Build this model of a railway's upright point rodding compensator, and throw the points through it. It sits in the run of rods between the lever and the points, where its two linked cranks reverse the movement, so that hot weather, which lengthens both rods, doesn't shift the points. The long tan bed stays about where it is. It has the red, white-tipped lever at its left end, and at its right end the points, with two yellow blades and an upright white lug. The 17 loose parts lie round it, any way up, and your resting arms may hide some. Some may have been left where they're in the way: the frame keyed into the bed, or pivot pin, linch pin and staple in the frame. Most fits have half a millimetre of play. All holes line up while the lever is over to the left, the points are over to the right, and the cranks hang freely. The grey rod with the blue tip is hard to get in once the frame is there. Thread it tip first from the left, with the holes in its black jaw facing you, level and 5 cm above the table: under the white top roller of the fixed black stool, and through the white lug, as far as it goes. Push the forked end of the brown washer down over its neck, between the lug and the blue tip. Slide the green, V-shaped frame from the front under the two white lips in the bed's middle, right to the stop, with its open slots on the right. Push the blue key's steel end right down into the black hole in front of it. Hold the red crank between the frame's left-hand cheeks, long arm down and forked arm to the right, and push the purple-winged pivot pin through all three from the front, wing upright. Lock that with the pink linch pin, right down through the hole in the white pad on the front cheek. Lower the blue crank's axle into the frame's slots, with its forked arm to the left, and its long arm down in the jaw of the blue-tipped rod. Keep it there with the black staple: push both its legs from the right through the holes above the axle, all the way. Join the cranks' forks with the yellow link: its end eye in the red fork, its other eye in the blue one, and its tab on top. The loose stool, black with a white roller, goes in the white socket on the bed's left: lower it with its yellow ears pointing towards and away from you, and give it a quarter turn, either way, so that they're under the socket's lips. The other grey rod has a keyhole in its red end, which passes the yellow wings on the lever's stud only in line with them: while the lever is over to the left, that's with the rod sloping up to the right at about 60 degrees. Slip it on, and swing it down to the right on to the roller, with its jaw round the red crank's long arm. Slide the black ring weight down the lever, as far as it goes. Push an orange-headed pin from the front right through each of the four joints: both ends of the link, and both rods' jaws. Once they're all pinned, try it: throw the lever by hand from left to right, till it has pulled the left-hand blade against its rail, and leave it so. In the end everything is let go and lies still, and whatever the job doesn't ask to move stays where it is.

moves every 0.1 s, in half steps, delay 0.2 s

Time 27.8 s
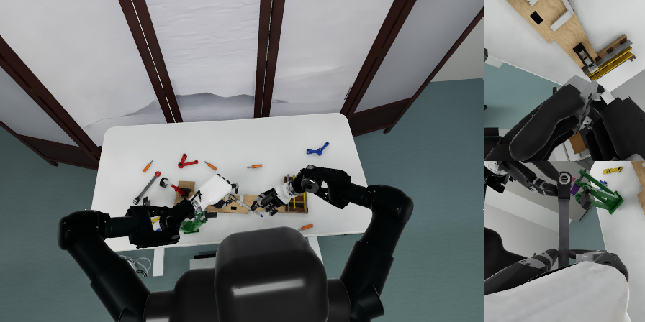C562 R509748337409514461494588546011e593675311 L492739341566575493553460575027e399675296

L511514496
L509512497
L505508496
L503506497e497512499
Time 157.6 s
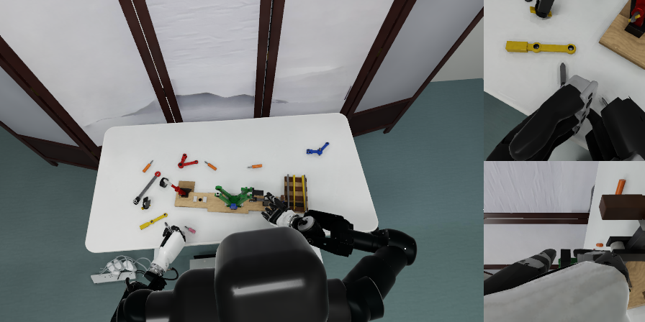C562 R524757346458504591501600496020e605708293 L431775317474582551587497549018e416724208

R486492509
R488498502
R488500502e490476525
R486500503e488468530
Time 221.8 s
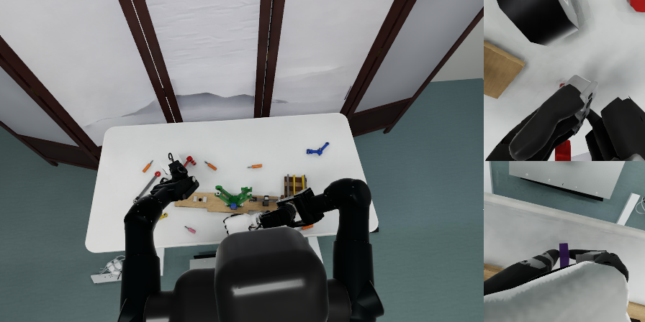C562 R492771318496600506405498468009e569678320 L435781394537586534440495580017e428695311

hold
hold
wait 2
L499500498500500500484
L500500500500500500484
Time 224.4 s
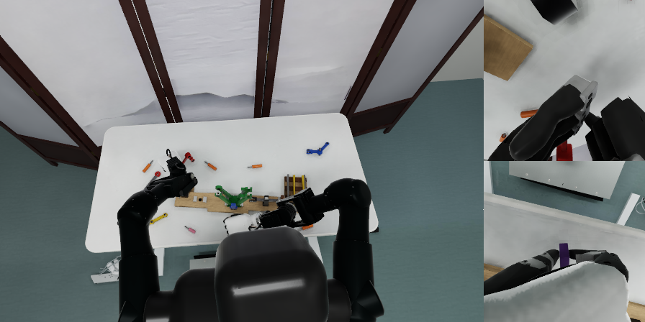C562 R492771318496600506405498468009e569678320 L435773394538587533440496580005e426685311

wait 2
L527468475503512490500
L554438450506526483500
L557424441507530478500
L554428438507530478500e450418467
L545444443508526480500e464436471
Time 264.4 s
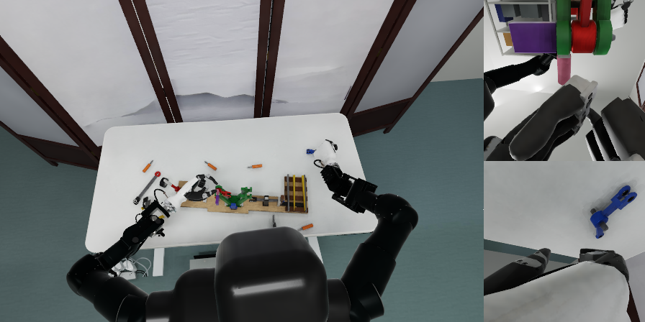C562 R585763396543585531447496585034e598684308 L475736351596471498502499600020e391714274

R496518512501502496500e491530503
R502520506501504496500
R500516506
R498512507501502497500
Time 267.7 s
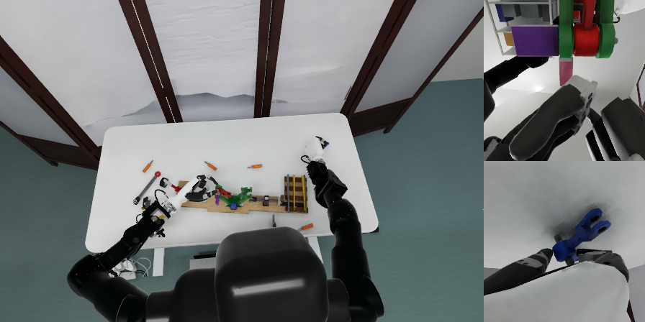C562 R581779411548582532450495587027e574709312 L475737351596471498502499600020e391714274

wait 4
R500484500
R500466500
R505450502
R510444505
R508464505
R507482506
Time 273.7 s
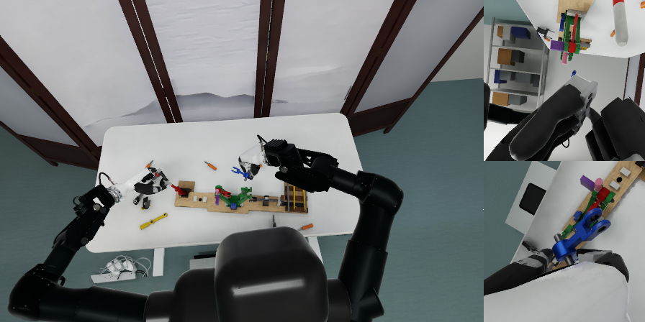C562 R502723358477590463446520582026e582664315 L435728352596525508489512599022e378683260

L555498499479478478500
R502504499 L559496498482478479500
L559496498480478480500
L561496497479478478500
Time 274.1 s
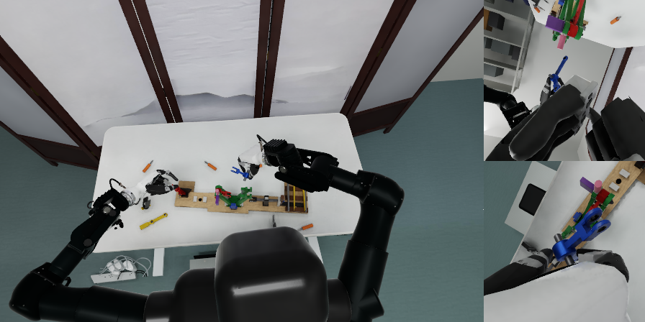C562 R501722358476590464446519582026e581662314 L444728353597512523474529592022e379685262

Re496482495 L564492500481478477500
Re496480495 L565492497481478477500
R498494501 L567490497481480477500
L569488496481480477500
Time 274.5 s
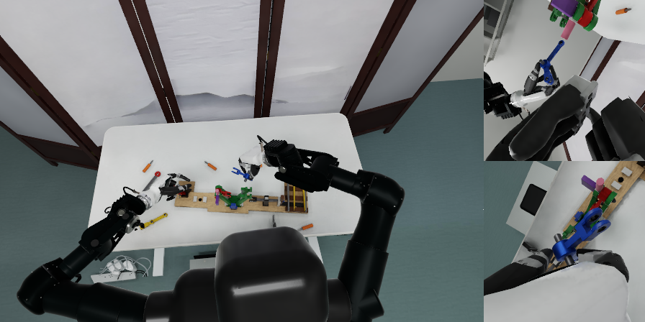C562 R501722358476590463446519582026e581661314 L454728354593503538465546582022e380689265

L569486496481478477500
L571486495481480477500
L569486496481490473500e523498551
L544488497490494484500e517388558
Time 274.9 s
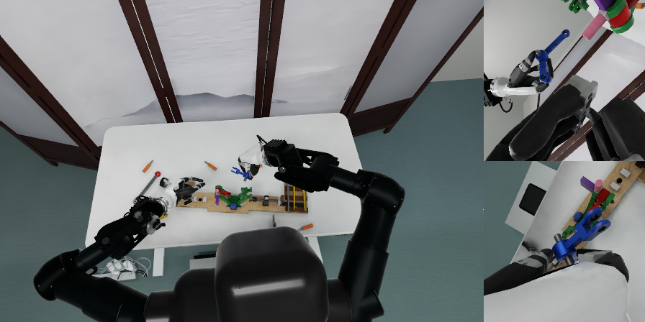C562 R501722358476590464446519582026e580660314 L466727354583496556460565565022e384692275

Re496486495 L511482507503490503500
Re494486496 L513462517504480501500e551336564
R496494501 L528456518499476492500e563374562
L540462511497480491500e562416554
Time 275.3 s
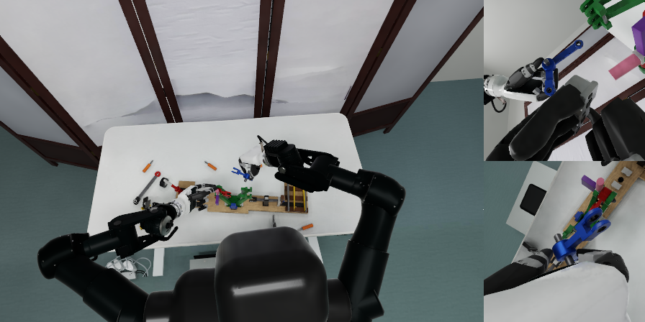C562 R501722358476590464446519582026e580659313 L474729351579494561464575555022e389680285

L540470505497488492500e551450541
L537478497498496494500
L526488497496496495500
L520494497496496495500
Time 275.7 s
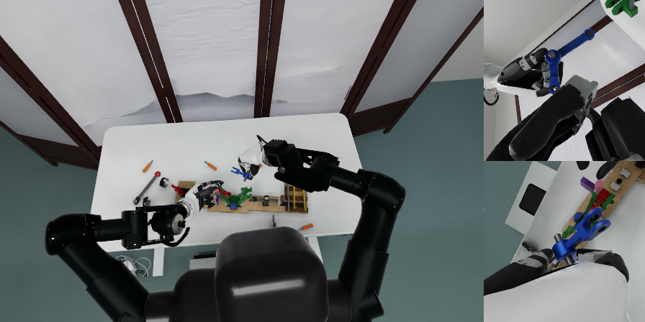C562 R501722358476590464445518582026e580658313 L479725353571491569463579548022e398667293

L516494496497496497500e524476513
L514494497497496497500e528468511
L516488498499498498500
L515492499499498498500
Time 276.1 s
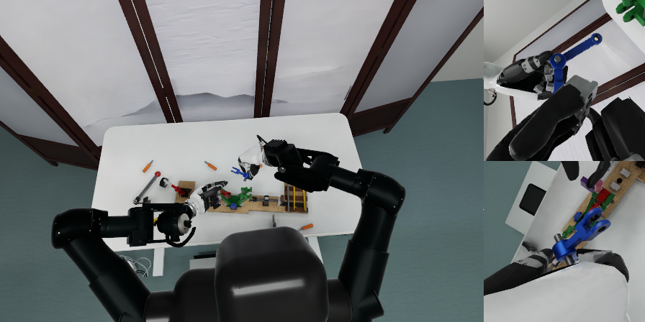C562 R501722358476590464445519582026e580658313 L483724352568492573464582543022e401665296

L512496498499498498500
Re497490497 L506498498e518476504
Re497490497 Le515476501
R498496501 L503492501
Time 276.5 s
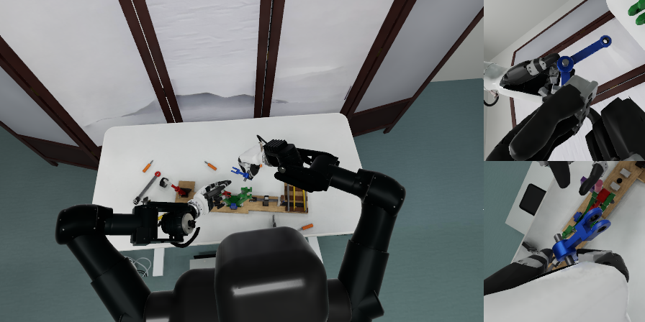C562 R501722358476590463446519582026e580658313 L485723352567491574464584542022e404663297

hold
hold
hold
hold
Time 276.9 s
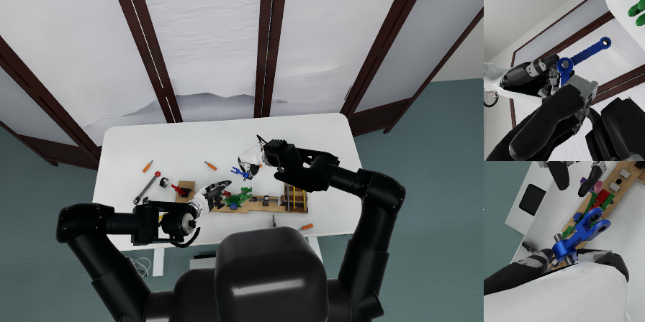C562 R501721358476590464445518582026e579657313 L485723352567491574464583542022e406661297

hold
hold
hold
L509498512504500499500
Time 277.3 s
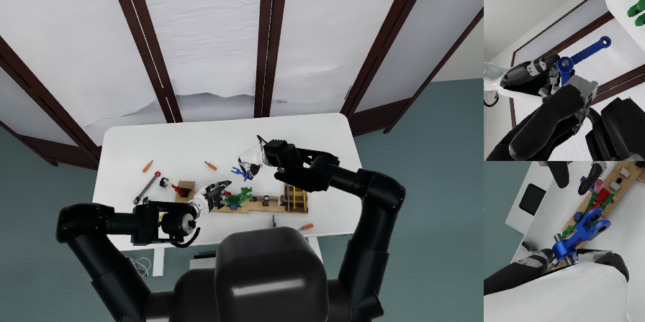C562 R501722358476590464446518582026e579657313 L485723352567491574464583542022e406661298

L518496521506502498500
L523498523508502497500
L522500520507502495500e538482516
L516502513e538472510
L517492513
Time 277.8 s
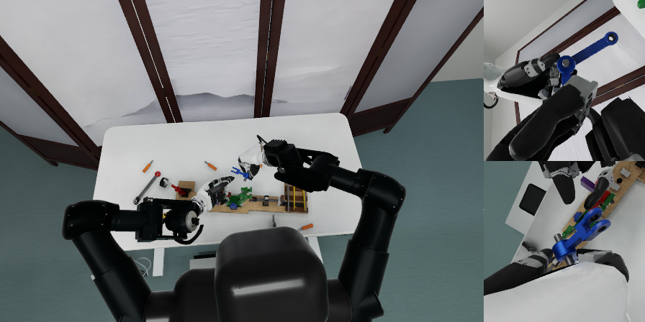C562 R501722358476590464446518582026e579657313 L488722355567487573466582546022e409661300

L515494512
L512496510
L512496510e529480502
L512496510e533476503
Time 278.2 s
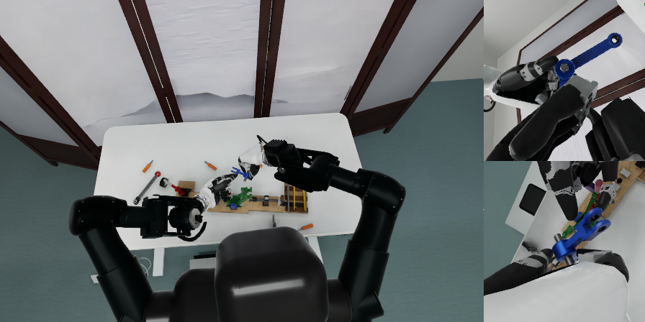C562 R501722358476590464446519582026e579657313 L491722358567486572467582547022e414658301

L517492511
L512496509
L505500502
hold
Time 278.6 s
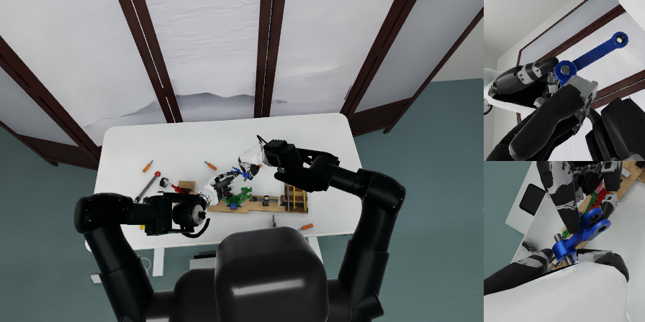C562 R501722358476590464446518582026e579657313 L493721360567486572467582547022e418655301

Le508494499
Le508494499
L502498499500500500474
L500500500500500500474
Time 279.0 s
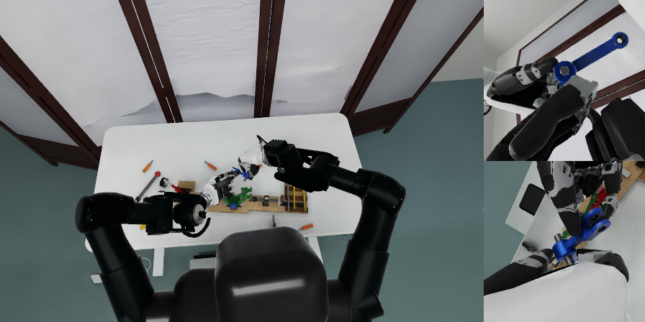C562 R501722358476590464446519582026e579657313 L493721360567485572467582547022e419654302

L502500499500500500492
L502500499500500500492
L500500500500500500492
hold
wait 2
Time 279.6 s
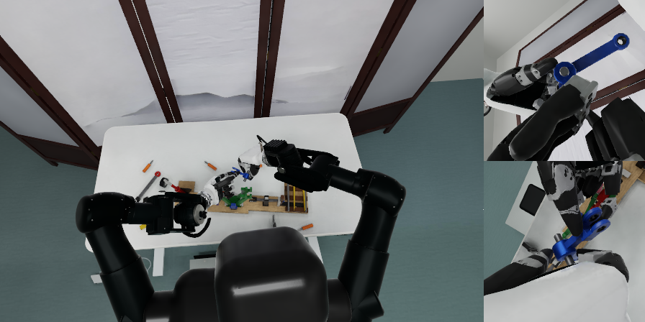C562 R501722358476590464445519582026e579657313 L493721360567486573467582547013e419654302

hold
R501500502500500500518
R501500502500500500518
R501500502500502500513
R499500498498500501505
hold
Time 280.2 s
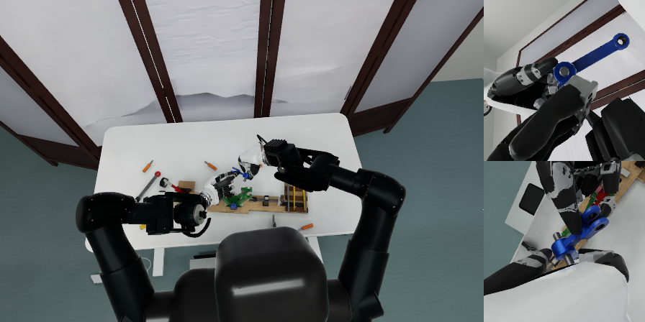C562 R501721358476590464446518582031e579657313 L493721360567486573467582547013e419654302

hold
hold
hold
hold
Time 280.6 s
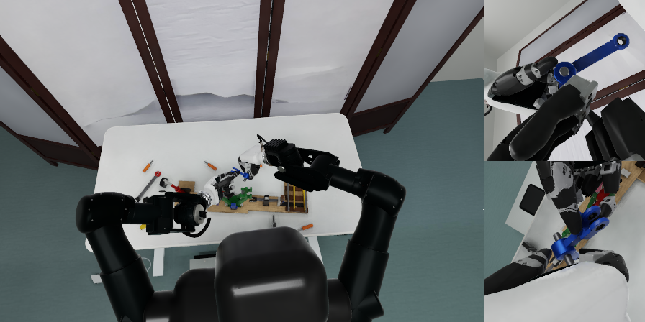C562 R501722358476590463446519582031e579657313 L493721360567486573467582547013e419654302

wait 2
R503496503
R509492507
R511488513
R511486513
R517478517
R523472523
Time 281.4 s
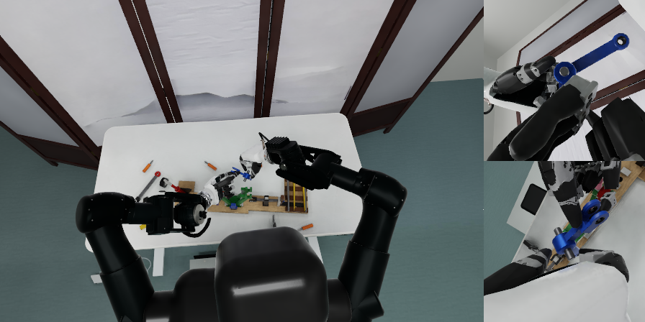C562 R503720359476590463445519581031e580656312 L493721360567486573467582547013e419654302

R525470527
R524470525
R514480516
R505490507
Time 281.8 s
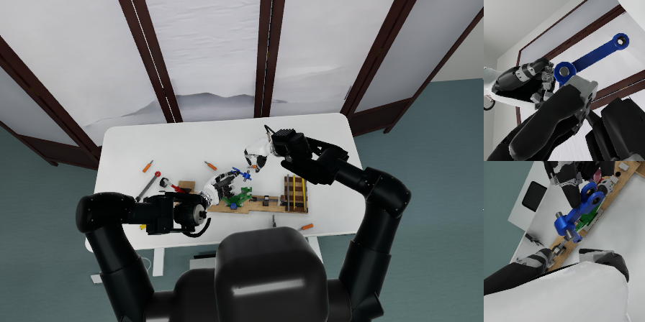C562 R507716363476590462445520581031e581655311 L493721360567486573467582547013e419654302

hold
hold
hold
hold
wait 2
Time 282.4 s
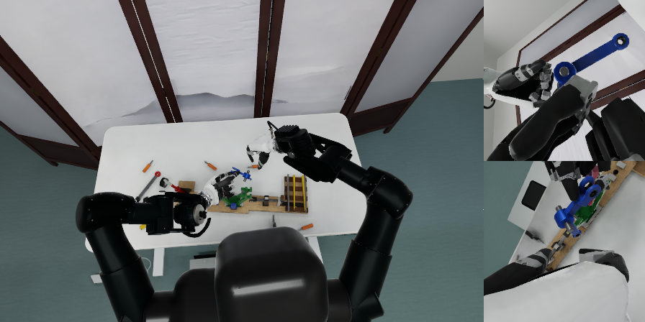C562 R508714364476590463446519582032e582655311 L493721360567486573467582547013e420654302

hold
R529506498504498499500 L508508505494494500492
R560512495506498498500 L516516509487488500492
R575514496504502499500 L523518511487486500492
R554510497502502499500 L516514509492492501492e549484506
R554510497504500499500 L521518510492492501492e556480503
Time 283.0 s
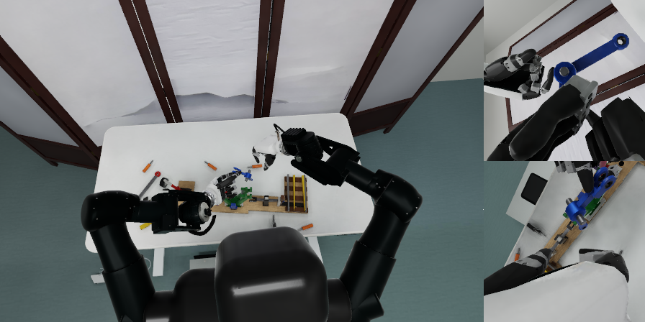C562 R517716363478591466444517581032e588655308 L495724362561491579463585538013e424654303

R566514495506500498500 L526516514491488503492
R576516493504502499500 L532522512488486502492
R554512495 L522516509492492501492
R554512495502502499500 L516526498492492501492e549494499
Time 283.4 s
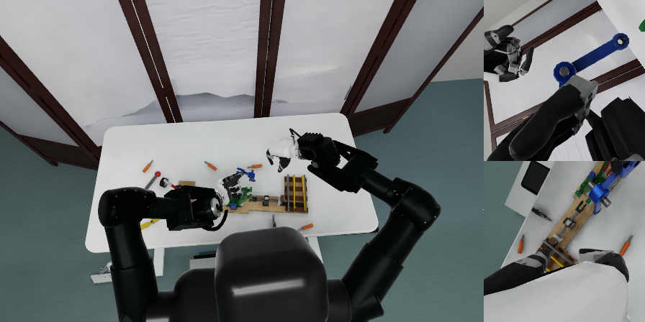C562 R529718362480593469444515581032e597656302 L499729364554499584459587526013e434653305

R564514494505500496500 L514536491487486500492e557494498
R576516493503500497500 L523534487488488502492
R554510495 L515524494492492501492
R554512495503502501500 L503528480494494500492
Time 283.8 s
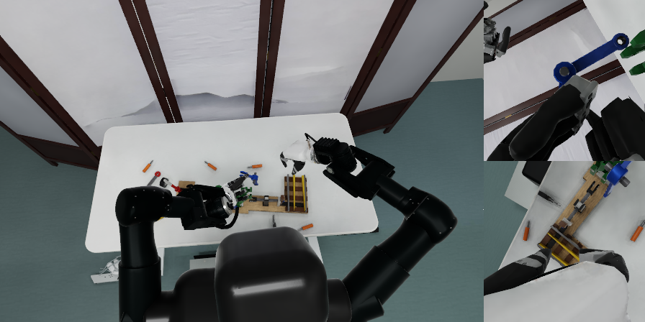C562 R541720361482594472443514581032e604657296 L501735362546507589457589515013e442653305

R564514494506500498500 L494536462494492500492e520506501
R576518491506502498500 L495542451492494501492e522510503
R551510494 L496528467
R553512493502502499500 L500512487
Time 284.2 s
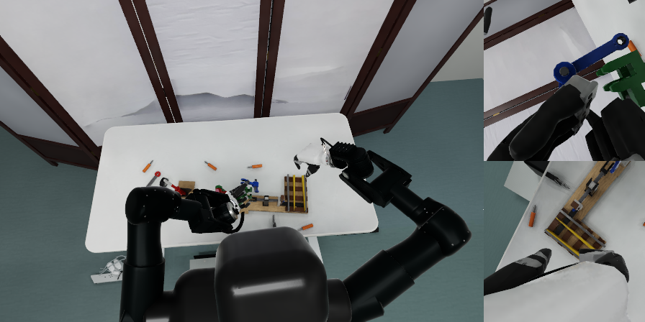C562 R551722360483595474443512581032e609658291 L501741357541511590457590509013e446655306

R564514494503498497500 L499504498
R574516492504500499500
R554510495
R547510495502502499500
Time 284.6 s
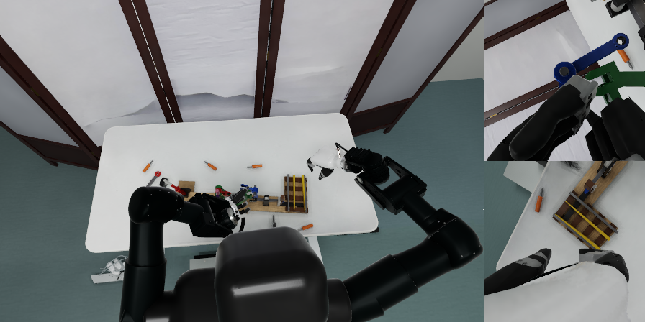C562 R564724359485596478442510581032e614660284 L500744354541513590456590507013e447656306

R541510496
R539510496502502499500
R533508496
R526508497
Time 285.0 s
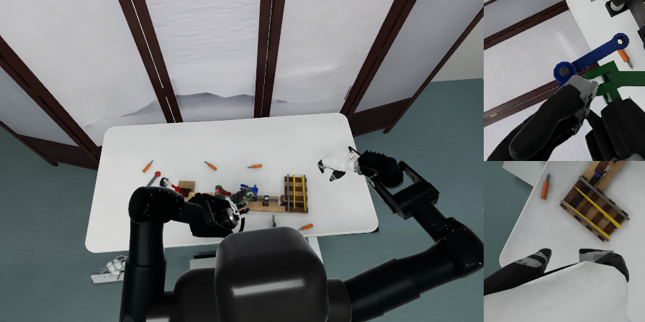C562 R572725358485597479442509581032e616661280 L500744354541513590456590507013e447656306

R522508496501500497500
R518506498
R514506497
R515506499
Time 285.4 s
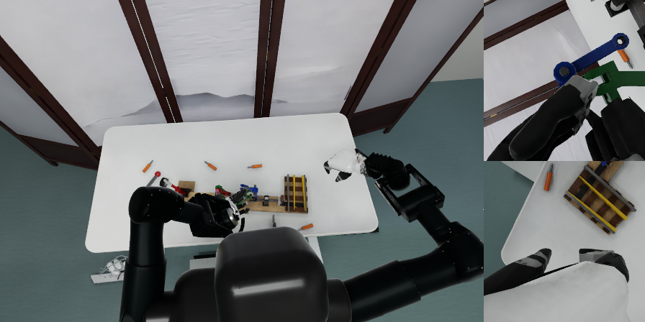C562 R576726357486597481442508581032e617661278 L500744354541513590456590507013e447656306

R516506496
R516506496
R510504498
R504504499
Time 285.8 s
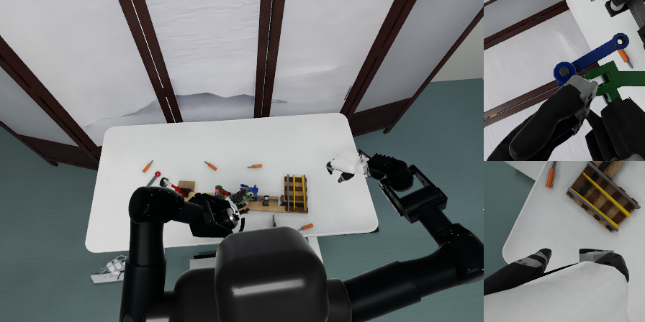C562 R579727357486597481442508581032e617661277 L500744354541513590456590507013e447656306

R502504499
R502504499
hold
hold
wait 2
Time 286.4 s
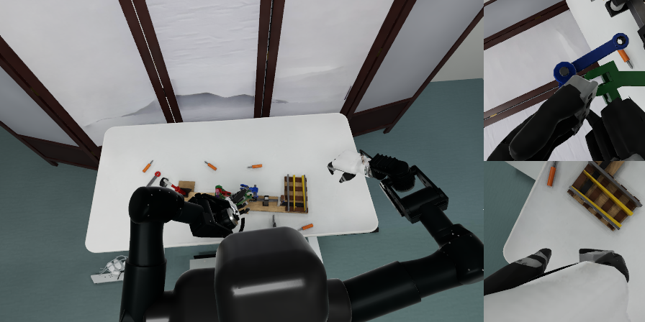C562 R580727357486597481442508581032e618661277 L500744354541513590456590507013e447656306

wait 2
L492500501500498500492
L484500502
L481500501
L487500500
L489500500
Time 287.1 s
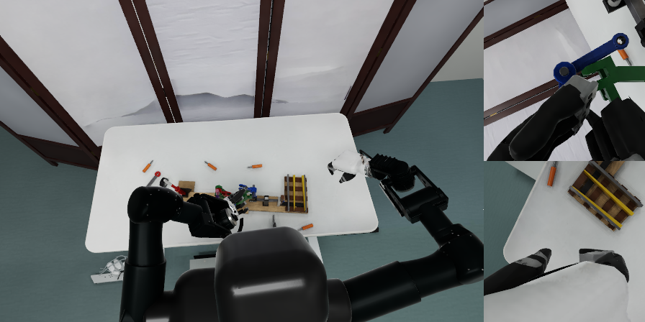C562 R580727357486597480442508581032e618661277 L498744354540512591456589508013e446656306

L485500501
L484500502500496500492
L485500501
L492500501
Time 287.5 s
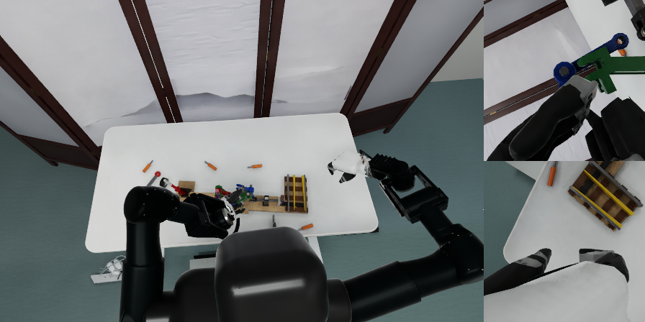C562 R580727357486597480442508581032e618661277 L496744354540512591456589507013e444655306

L496500501
hold
hold
L498504501
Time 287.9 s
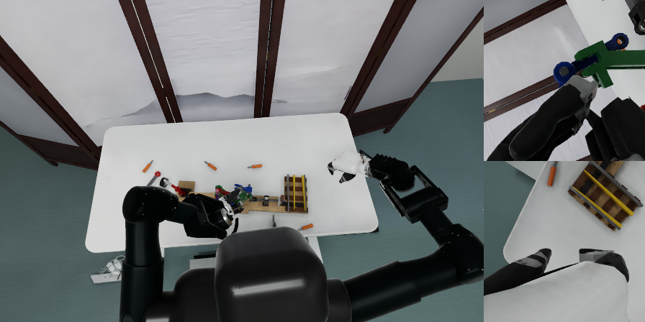C562 R580727357486597480442508581032e618661277 L495744354539512591456589507013e444655306

L498506501
L498508501
L500510500
L502506499
hold
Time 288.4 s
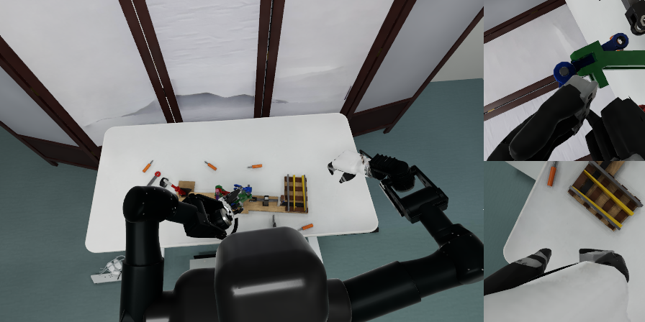C562 R580727357486597480442508581032e618661277 L494745355539512591456589507013e444656307

hold
hold
L500506500
L500510500
L500508500
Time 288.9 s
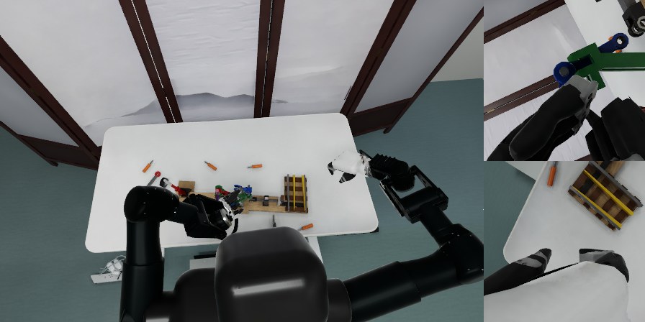C562 R580727357486597480442508581032e618661277 L494746354539512591456589507013e444657307

hold
hold
hold
L500506500
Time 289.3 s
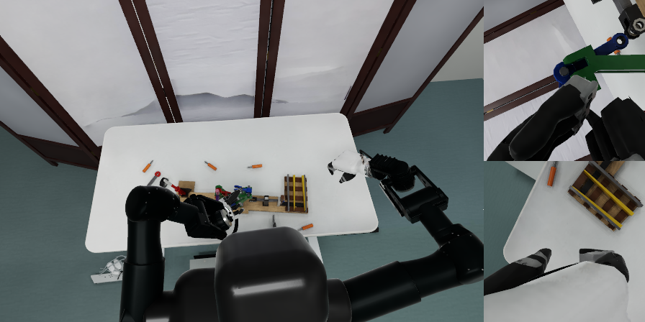C562 R580727357486597480442508581032e618661277 L494747354539512591456589507013e445658308

L500510500
L500508500
hold
hold
hold
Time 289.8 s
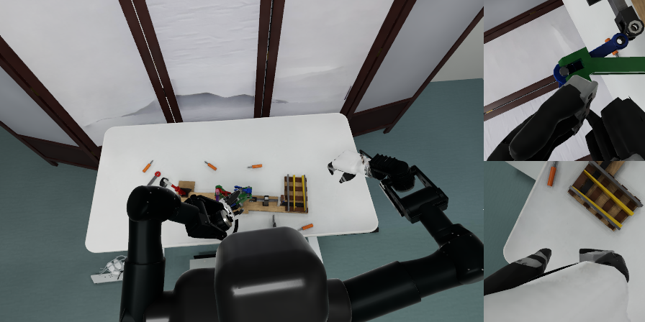C562 R580727357486597480442508581032e618661277 L494748355539512591456589507013e445659308

L500504500
L500510500
L500508500
hold
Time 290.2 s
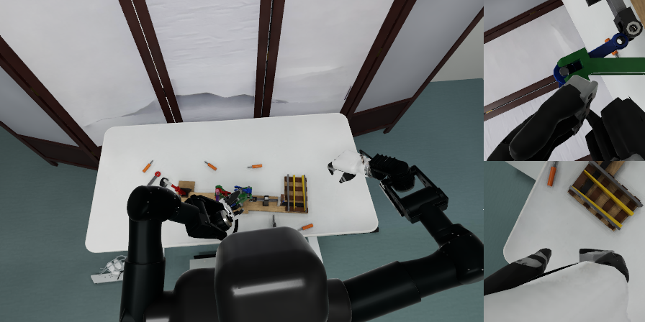C562 R580727357486597480442508581032e618661277 L495749355539512591456589507013e445659308

hold
hold
L500506500
L500512500497500499492
L499510498
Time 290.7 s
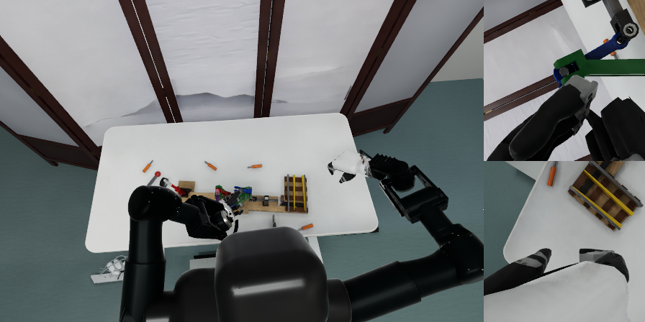C562 R580727357486597480442508581032e618661277 L495750355539512591456589507013e445660308

L497506499
hold
hold
hold
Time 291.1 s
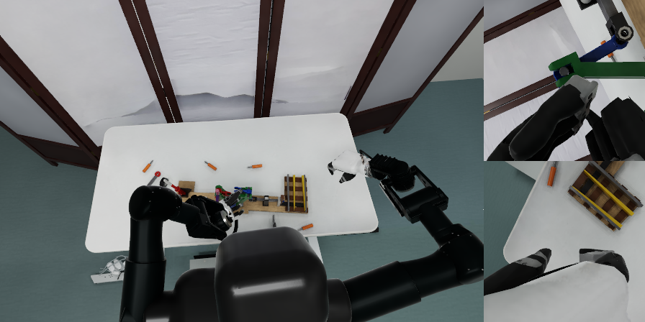C562 R580727357486597480442508581032e618661277 L494751355539513591456590506013e445661309

L500504500
L500508500
L500506500
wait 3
L500500500500500500519
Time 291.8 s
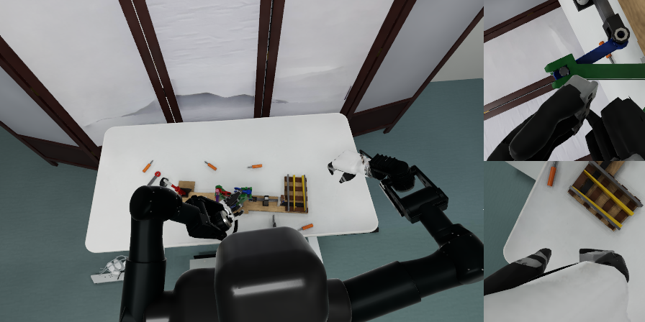C562 R580727357486597480442508581032e618661277 L494752355539513591456590506013e445661309

L500500500500500500519
L500500500500500500508
hold
hold
hold
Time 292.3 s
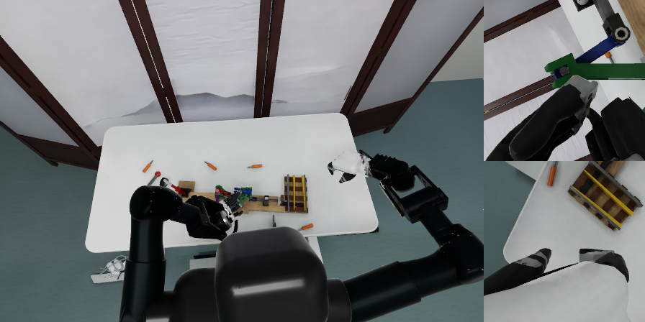C562 R580727357486597480442508581032e618661277 L494752355539513591456590506020e445661309

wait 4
R487524488493510511486 L497504491
R475548477484518521486 L493506481
R486540480488512513495 L494508483
R479532482488512515500 L490510472
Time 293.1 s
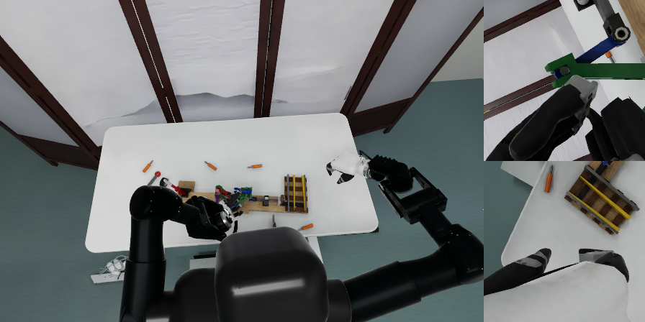C562 R577731355477595477447508585025e618662277 L494753353539513591456590506020e445662309

R463532480484518525500 L482516456
R463538475480520527500 L487514464
R464534477481522524500 L497506486e514492497
R466532478480522522500 Le515490494
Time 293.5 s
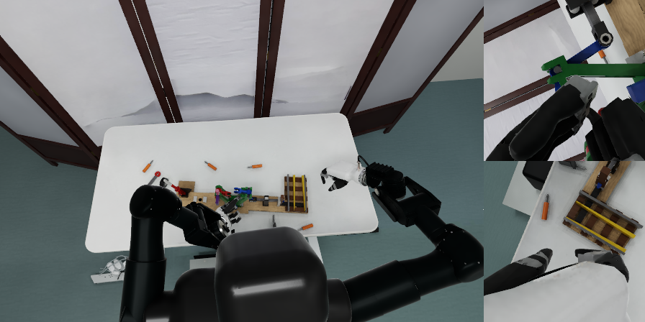C562 R573737353462588472455509589025e618664278 L492754348539513591456590506020e445662309

R466528478481522524500
R470526481481522524500
R473524480479524523500
R476522481478524521500
